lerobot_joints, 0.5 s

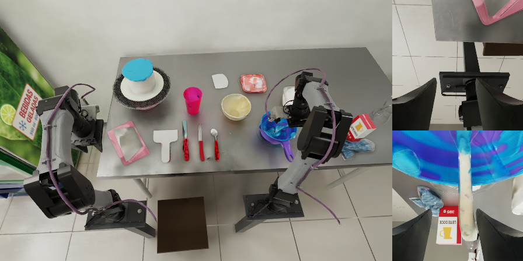R joints -18 104 83 -66 14 -108, 318 -490 114, -2 -24 -97, 100 0 -2, 57. L joints 16 79 75 -80 2 15, 201 372 180, 13 0 -99, 2 -100 0, 50. Camera -169 12 890, 51 -3 -86, -6 -100 0
{"right_j1.pos": -18.2, "right_j2.pos": 104.3, "right_j3.pos": 82.9, "right_j4.pos": -65.6, "right_j5.pos": 13.7, "right_j6.pos": -108.4, "right_grip.pos": 66, "left_j1.pos": 16.2, "left_j2.pos": 78.5, "left_j3.pos": 75.1, "left_j4.pos": -79.7, "left_j5.pos": 2.1, "left_j6.pos": 15.3, "left_grip.pos": 58}

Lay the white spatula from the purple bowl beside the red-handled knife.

{"right_j1.pos": -18.0, "right_j2.pos": 105.6, "right_j3.pos": 84.3, "right_j4.pos": -65.2, "right_j5.pos": 13.7, "right_j6.pos": -107.8, "right_grip.pos": 0, "left_j1.pos": 16.2, "left_j2.pos": 78.5, "left_j3.pos": 75.1, "left_j4.pos": -79.7, "left_j5.pos": 2.1, "left_j6.pos": 15.3, "left_grip.pos": 57}
